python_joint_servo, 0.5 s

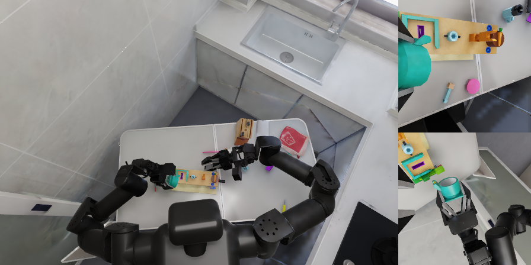R joints -66 -67 90 -109 -6 -41 25, 311 -67 313, -10 92 -37, 55 36 76, 28. L joints -16 51 -34 -139 -8 53 -86, 260 107 230, -24 -50 -83, -97 22 15, 54. Camera 76 -20 1373, 35 -2 -93, -8 -100 0
right.servo_j([-1.147, -1.176, 1.568, -1.896, -0.111, -0.723, 0.438])
right.gripper.move(0.028)
left.servo_j([-0.281, 0.887, -0.595, -2.434, -0.147, 0.926, -1.502])
left.gripper.move(0.054)

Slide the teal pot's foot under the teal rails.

right.gripper.move(0.029)
left.servo_j([-0.203, 0.701, -0.504, -2.386, 0.053, 1.010, -1.437])
left.gripper.move(0.041)
